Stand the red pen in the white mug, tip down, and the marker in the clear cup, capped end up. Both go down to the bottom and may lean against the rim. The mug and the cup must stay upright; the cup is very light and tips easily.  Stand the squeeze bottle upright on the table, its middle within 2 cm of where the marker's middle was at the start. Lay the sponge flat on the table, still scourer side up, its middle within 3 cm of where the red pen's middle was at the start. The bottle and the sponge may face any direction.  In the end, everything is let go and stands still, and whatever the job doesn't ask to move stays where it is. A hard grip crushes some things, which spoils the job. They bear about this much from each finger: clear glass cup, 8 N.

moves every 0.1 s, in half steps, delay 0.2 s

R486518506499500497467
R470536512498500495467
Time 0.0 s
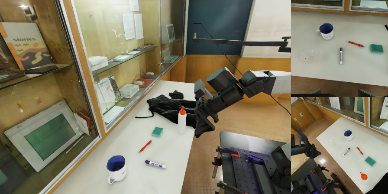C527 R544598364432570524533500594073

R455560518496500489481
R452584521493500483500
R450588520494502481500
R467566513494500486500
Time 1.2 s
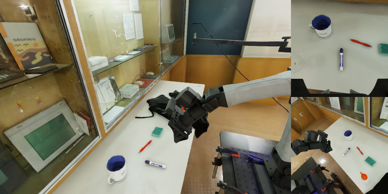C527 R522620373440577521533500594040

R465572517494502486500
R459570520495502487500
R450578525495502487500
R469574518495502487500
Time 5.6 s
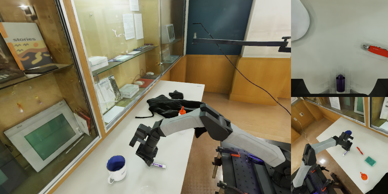C527 R492675385464592513536501593040

R474502512504500506500
R474502512504498506500
R480498510502498505500
R486498506
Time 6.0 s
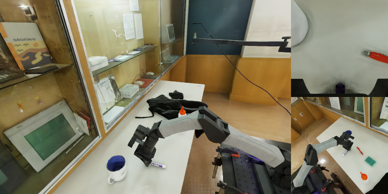C527 R489676387463592514536500593040

R488498506
R489498504
R489498504
R489498504
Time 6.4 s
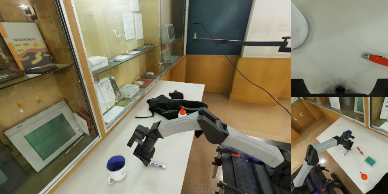C527 R489676387462592514536500593040

R491498505
R492498503
R495498502501500503468
R495500502501500503468
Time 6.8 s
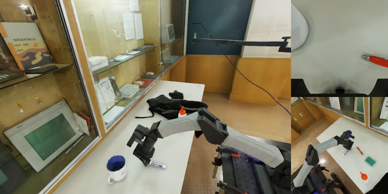C527 R488676387462591514536500593040

R498500499499498502483
R500500496500498500494
R500500496500498500494
R500500496500500500494
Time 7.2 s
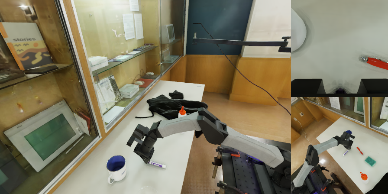C527 R488676388461591516536500593015

R495480497501500503490
R489460499501500507490
R490426493505496518490
R492392485507492528490
R495360460508488537490
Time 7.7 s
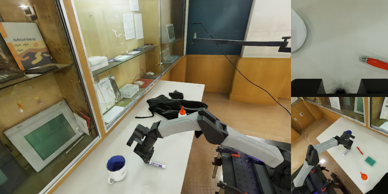C527 R487676388459590516536500593015

R489338439509484545490
R489366450506488534490
R485376430505486531490
R487388418505484536490
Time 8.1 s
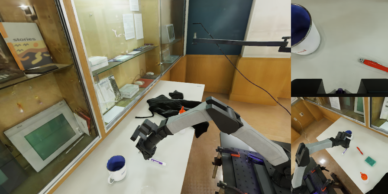C527 R486660384442579518531502595015

R493384399506484538490
R487370389506482543490
R483364389507484546490
R484368390505484545490
